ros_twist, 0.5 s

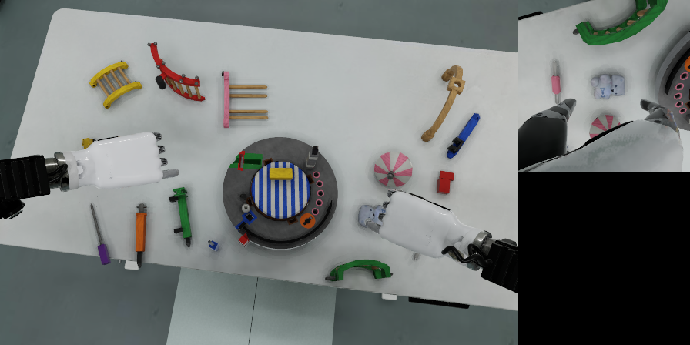R 309 -221 76, 7 1 -100, 26 97 3, 72, tips -26 120 206, -29 202 209, -39 127 163, -60 130 156, -82 134 150. L 361 212 111, 3 -9 -100, 27 -96 10, 61, tips 27 104 189, 28 197 197, 37 127 148, 58 132 142, 80 136 135. Camera 184 -1 773, 29 4 -96, 9 -100 -1

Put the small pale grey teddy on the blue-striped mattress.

right_twist: {linear: {x: 0.048, y: 0.002, z: -0.084}, angular: {x: 0.03, y: 0.09, z: 0.12}}
right_gripper: {position: 0.091}
right_thumb: {thumb_x: 0.000, thumb_y: -0.012, thumb_z: 0.002}
right_index: {index_x: 0.004, index_y: 0.015, index_z: -0.009}
right_middle: {middle_x: 0.000, middle_y: 0.000, middle_z: 0.000}
right_ring: {ring_x: 0.000, ring_y: 0.000, ring_z: 0.000}
right_little: {little_x: 0.000, little_y: 0.000, little_z: 0.000}
left_twist: {linear: {x: 0.000, y: 0.000, z: 0.000}, angular: {x: 0.00, y: 0.00, z: 0.00}}
left_gripper: {position: 0.066}
left_thumb: {thumb_x: 0.000, thumb_y: 0.000, thumb_z: 0.000}
left_index: {index_x: 0.000, index_y: 0.000, index_z: 0.000}
left_middle: {middle_x: 0.000, middle_y: 0.000, middle_z: 0.000}
left_ring: {ring_x: 0.000, ring_y: 0.000, ring_z: 0.000}
left_little: {little_x: 0.000, little_y: 0.000, little_z: 0.000}
